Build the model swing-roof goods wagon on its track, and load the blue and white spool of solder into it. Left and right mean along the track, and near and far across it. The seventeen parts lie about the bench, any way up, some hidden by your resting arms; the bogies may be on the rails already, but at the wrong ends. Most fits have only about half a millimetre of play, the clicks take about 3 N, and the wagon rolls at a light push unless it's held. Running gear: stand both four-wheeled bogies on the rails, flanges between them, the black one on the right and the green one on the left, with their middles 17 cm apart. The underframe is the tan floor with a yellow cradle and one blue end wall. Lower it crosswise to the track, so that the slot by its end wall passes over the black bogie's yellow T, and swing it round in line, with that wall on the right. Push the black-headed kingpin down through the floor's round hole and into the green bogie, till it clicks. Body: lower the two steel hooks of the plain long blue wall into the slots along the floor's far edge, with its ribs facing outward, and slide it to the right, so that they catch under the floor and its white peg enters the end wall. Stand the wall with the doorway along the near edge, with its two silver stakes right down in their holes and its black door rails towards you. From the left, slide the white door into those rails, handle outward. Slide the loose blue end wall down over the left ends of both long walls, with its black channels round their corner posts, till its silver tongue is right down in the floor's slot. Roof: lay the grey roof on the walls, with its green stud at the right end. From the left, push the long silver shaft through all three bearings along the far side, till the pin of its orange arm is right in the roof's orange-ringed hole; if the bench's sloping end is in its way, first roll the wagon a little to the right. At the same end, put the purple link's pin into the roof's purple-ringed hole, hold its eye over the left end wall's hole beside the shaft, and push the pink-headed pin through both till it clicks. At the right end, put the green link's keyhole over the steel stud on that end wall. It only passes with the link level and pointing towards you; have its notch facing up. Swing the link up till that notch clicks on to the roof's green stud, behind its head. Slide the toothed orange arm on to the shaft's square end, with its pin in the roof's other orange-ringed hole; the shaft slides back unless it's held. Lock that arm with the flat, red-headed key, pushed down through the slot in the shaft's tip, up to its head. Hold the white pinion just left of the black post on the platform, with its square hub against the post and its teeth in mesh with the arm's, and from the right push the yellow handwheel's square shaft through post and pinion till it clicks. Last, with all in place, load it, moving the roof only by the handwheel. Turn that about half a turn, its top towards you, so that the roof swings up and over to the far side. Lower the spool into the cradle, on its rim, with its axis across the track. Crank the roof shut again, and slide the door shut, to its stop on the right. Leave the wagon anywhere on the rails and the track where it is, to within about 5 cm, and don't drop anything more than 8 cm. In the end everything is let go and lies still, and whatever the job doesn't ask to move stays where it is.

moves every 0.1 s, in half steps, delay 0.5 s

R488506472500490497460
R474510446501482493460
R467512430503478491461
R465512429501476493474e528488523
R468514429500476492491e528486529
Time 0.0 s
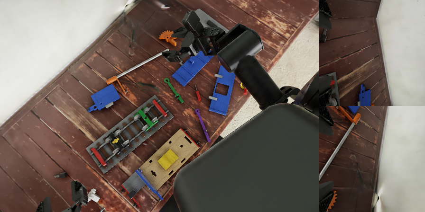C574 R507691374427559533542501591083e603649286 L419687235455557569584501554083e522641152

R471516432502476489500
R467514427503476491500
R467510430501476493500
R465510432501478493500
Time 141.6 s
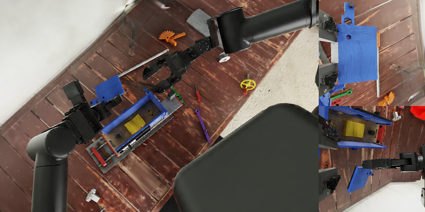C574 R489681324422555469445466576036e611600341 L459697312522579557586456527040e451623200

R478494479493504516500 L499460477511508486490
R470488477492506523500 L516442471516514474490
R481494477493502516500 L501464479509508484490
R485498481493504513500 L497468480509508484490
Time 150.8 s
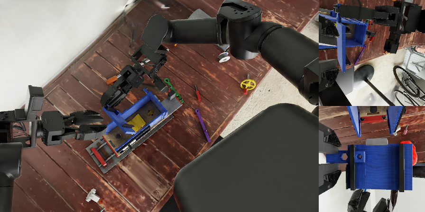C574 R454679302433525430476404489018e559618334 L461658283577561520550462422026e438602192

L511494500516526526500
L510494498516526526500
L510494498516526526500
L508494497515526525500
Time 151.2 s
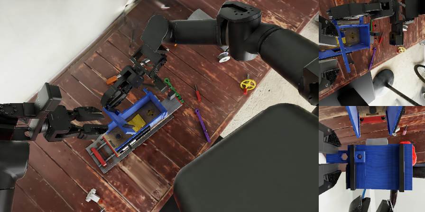C574 R455679302434525430475404489018e559618334 L463657283566574516542482411026e437598190

L510494498515528525500
L508494500515528525500
L510494498515528525500
L510496498515528522500
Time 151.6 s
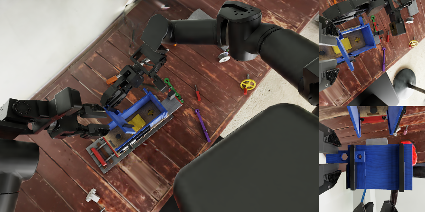C574 R454679302433525430476404489018e559618334 L464656283553584515527500404026e436596189

L510496498515528522500e501504493
L507496498513528524500e501504493
L510496498515530522500
L507498498513530521500
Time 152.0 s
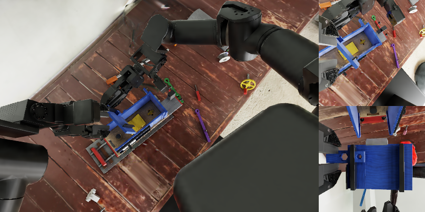C574 R454679302433525430475404489018e559619334 L465655283539591515506514401026e436594188

L506498497512530522500
L506498497512532522500
L506496497513532521500
L504498498513530521500
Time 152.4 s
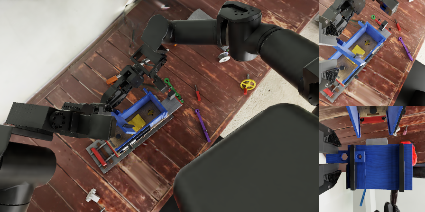C574 R454679302433525430475404489018e559619334 L466654283527594518483524404026e436593187

L503498500512530522500
L504498498511532521500
L504498498511532521500
L503498500507518513500
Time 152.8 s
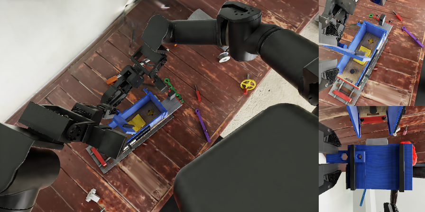C574 R454679302433525430475404489018e559619334 L466654283516596522458527414026e435592186

L503500500503506503500e501508499
hold
hold
hold
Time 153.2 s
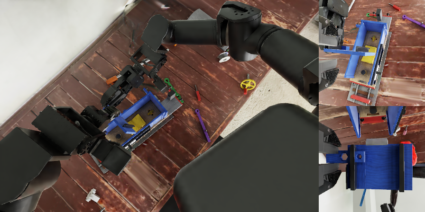C574 R454679302433525430475404489018e559619334 L466654283507596528436526428026e435591185

hold
L503526508
L505546515
L509542508
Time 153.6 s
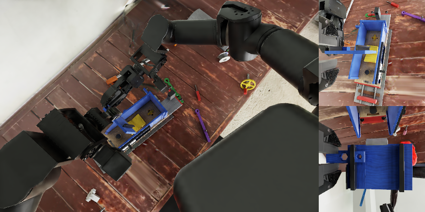C574 R454679302433525430475404489018e559619334 L467654283506595529433526430026e435592185

L507534507
L505532510501498499500
L506532508
L506528505
L506518505
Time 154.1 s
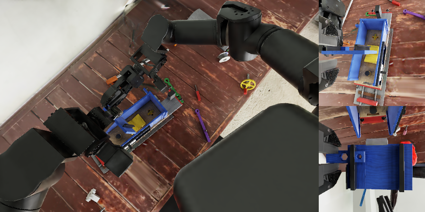C574 R454679302433525430475404489018e559619334 L467660285506595529433526430026e436594187

L504514504
L503514506
L504516504
L504516504
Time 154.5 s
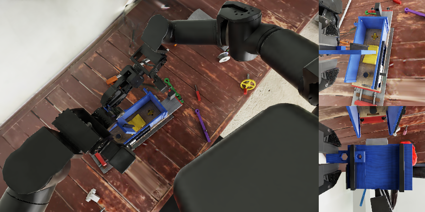C574 R454679302433525430475404489018e559619334 L467665287506595530434526430026e436596188

L504516504
L503512503
L504506501499500499474
L503502500500500500474
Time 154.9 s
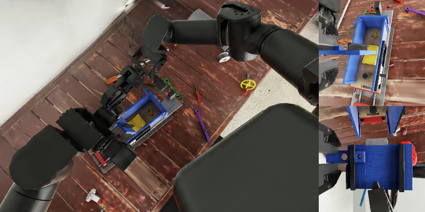C574 R454679302433525430475404489018e559619334 L468668288506595530434526430026e437598189

L503502500500500500482
L503502500500500500492
L503500500500500500492
L503500500500500500492
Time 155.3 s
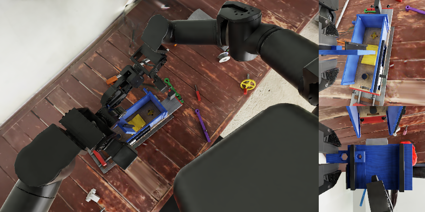C574 R454679302433525430475404489018e559619334 L468670288506595530434526429018e437598190

R500500500500502500519
R500500500500502500519
R501498501500500500516
R500500503501500499508
R504498507
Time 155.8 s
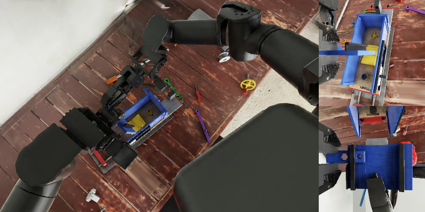C574 R455679302433525430475404489018e559619334 L468670288506595530434526429008e437599190

R509496511
R519494521
R522490523
R519490523
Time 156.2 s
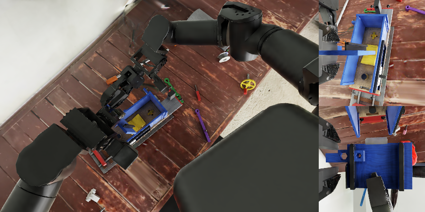C574 R455679302433526430475404489035e560619334 L468670288506595530434526429008e437599190

R515490517
R512492514
R510494512
R509494511
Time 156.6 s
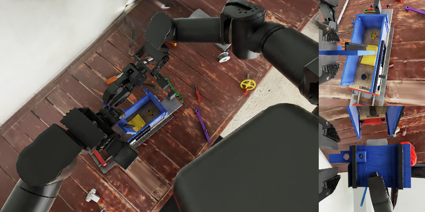C574 R458678305433526430474404489036e562618335 L468670288506595530434526429008e437599190

R510494510
R510494510
R509496508
R503498506
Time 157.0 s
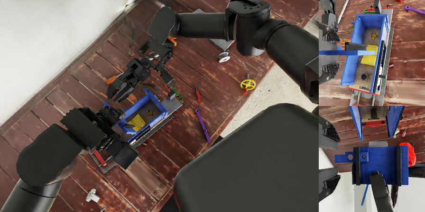C574 R460677308433526430475404489036e564617337 L468670288506595530434526429008e437599190

hold
hold
hold
hold
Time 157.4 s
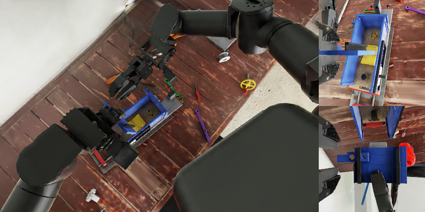C574 R462676310433526430475404489036e565616338 L468670288506595530434526429008e437599190

R520504519500510497534 L488508489497502506492
R542508540500520494534 L478514479496504510492
R558518552498524490526 L474518473495506511492
R556514542498524487511 L472516474495504511492
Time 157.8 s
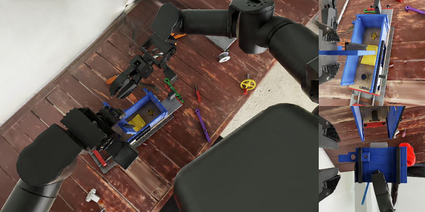C574 R462676310433526430475404489036e567616338 L468670288506595530434526429008e437599190

R556512539498524487500 L474514475495504511492
R556512536498522487500 L477514475495504511492
R556514534495520485500 L477514475496504510492
R559512534494522483500 L478514477496504510492
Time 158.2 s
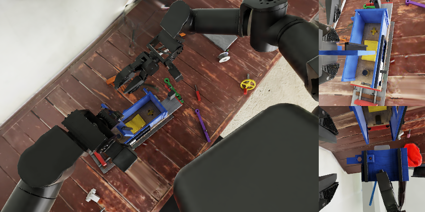C574 R469678318426529439470405492067e578615340 L465672285502596528431521431008e437598189

R553514531497518483500 L480510481496504510492
R557514524495518482500 L482510481496504510492
R560512526492520479500 L478512479496504510492
R547512517494514483500 L484510482497502506492
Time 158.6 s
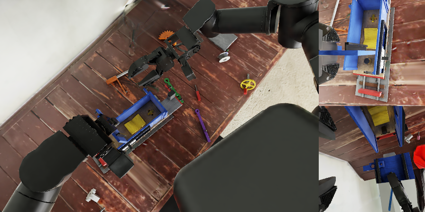C574 R480680327420535451460408500069e594612341 L461675281495597525428513432008e437598187

R543512513492512482500 L484510485497502506492
R554514515489516476500 L481512482496502507492
R561516519491516475500 L484518482496502507492
R557512510489514473500 L487520488497502506492
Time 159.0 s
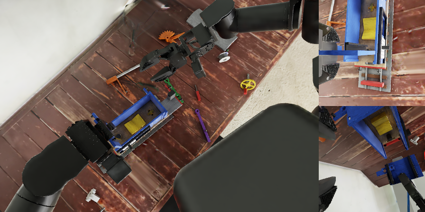C574 R491682334419545462448415511069e606606341 L457677277489597523425507434008e437598186

R550510506488512475500 L494522492
R545510507489510476500 L497524494e506518497
R543510504488510478500 L498520496e506516497
R535506503489508479500 L500514497
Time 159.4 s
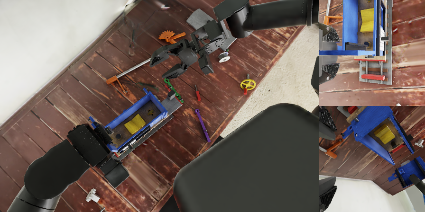C574 R501684338422554468438424522069e613600341 L454679275485596522424502436008e437598185

R524506501492504485500 L499506499
R516504501493504487500 L499504499
R517502502493506487500
R519502504493506487500
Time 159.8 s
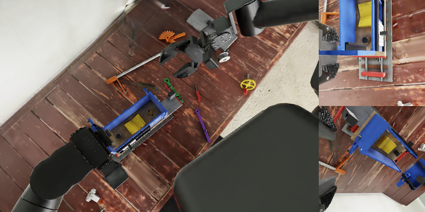C574 R510686340430564469429438533069e617594340 L453684274484596521423501436008e437599184

R513502501495502490500
R511502502497502492500
R514500502494504489500
R517502502493504487500
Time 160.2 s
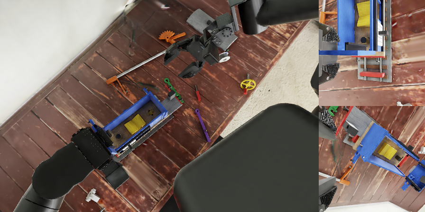C574 R514687341436569467424448540069e619592340 L453684274484596521423501436008e438600184

R510500501496504493500
R504500501
hold
hold
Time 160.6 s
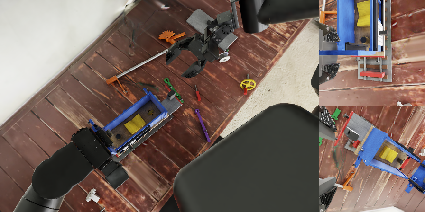C574 R517687341441573466421456543069e619591340 L453684274484596521423501436008e438600184

hold
L499502499
L497504497500498500492
L497506497
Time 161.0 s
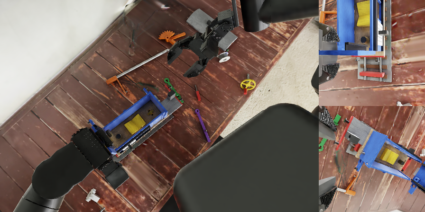C574 R518687341442574465421459545069e620591340 L453684273484596521423501436008e438600184

L497510497
L497510497
L499510499
L499508501
L500508500
L500510500
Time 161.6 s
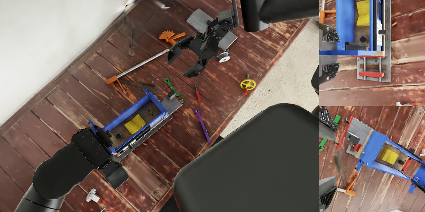C574 R518687341442574465421459546069e620590340 L453685273484596521424501436008e438601184

L500514500
L500516500
L500516500
L500516500
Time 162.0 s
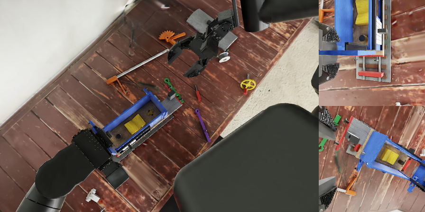C574 R518687341442574465421459546069e620590340 L453687273483596521424501435008e438601184

L500510500
L500510500
L499512501
L501516501
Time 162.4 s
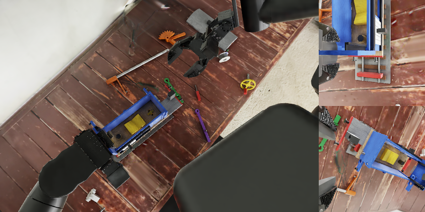C574 R518687341442574465421459546069e620590340 L453690273484596521424501436008e438602184

L501516501
L503516500
L500510500
L500510500
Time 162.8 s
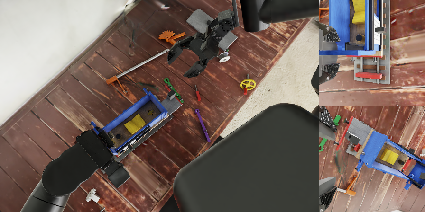C574 R518687341442574465421459546069e620590340 L453692273484596521424501435008e439603185

L499512501
L501512501
L501512501
L500512500
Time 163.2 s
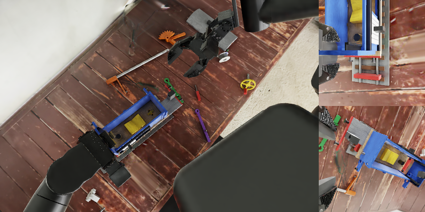C574 R518687341442574465421459546069e620590340 L453695273484596520424501435008e439605185

L501514499
L500514500
L501510501
L500510500
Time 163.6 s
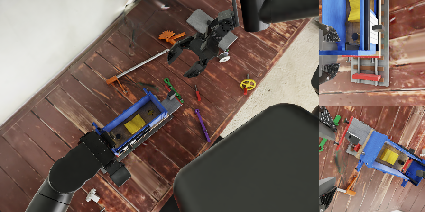C574 R518687341442574465421459546069e620590340 L453698273483596521424501435008e440605186

L500512500
L500516500
L501516501
L501510501
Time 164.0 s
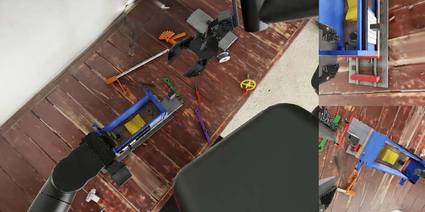C574 R518687341442574465421459546069e620590340 L453700273483596520424501435008e440606186

L500508500
L499510501
L500510500
L501508501
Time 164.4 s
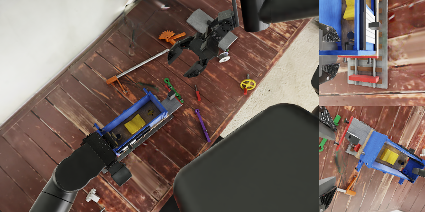C574 R518687341442574465421459546069e620590340 L453703273483596521424501435008e440607187

L501508501
L500508500
L500508500
L500504500
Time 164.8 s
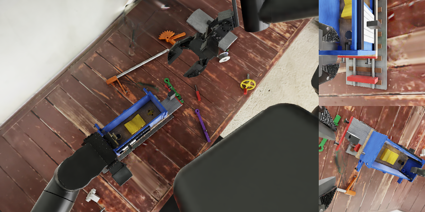C574 R518687341442574465421459546069e620590340 L453705273484596521424501435008e441608187

hold
hold
hold
L500502500500498500518
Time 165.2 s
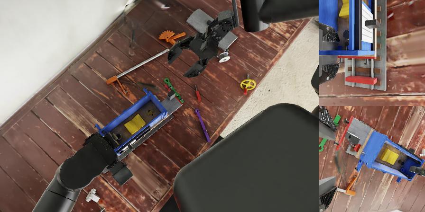C574 R518687341442574465421459546069e620590340 L453706273484596521424501435008e441609187

L500500500500498500518
L500500500500500500515
L500500500500500500507
hold
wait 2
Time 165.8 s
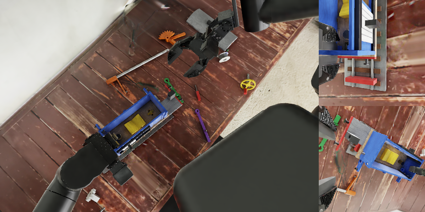C574 R518687341442574465421459546069e620590340 L453707273483596521424501435019e441609187

R513520518506500497470 L503478497
R527542536511500494470 L505458494
R534554543514502491475 L504446496
R521534525510500495489 L501464499
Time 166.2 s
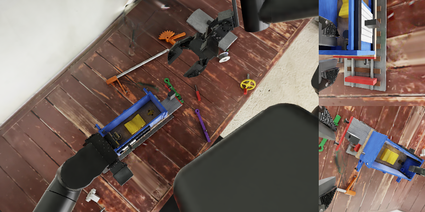C574 R518687341442574465421459546069e620591340 L453707273483596521424501435025e441609187

R522532526508500497500 L486474492503494494540
R528542535513500495500 L471474481502488489540
R537554543514502491500 L457468479502484489536
R521534525507502496500 L471478490501490493518
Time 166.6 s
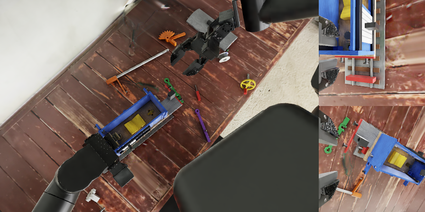C574 R523694347445578471419459543043e619591340 L454700272484597520424501435025e440607185

R523532528510500495500 L467488488501488493507
R531540537514498494500 L461492483502484489500
R538546544515500492500 L446490476502480486500
R523530528510500495500 L464492486503488491500
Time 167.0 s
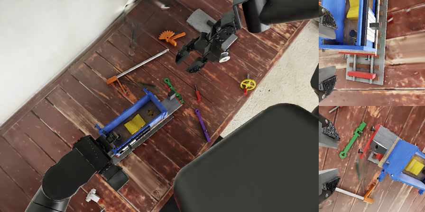C574 R528702353448582478418459540040e619593340 L450696269489597520429506430063e439603180

R526528530511498497500 L464492486501486493500
R534534540515496495500 L466492484502484486500
R544540547517498491500 L450492480502480486500
R525524529511498494500 L466492487501486493500
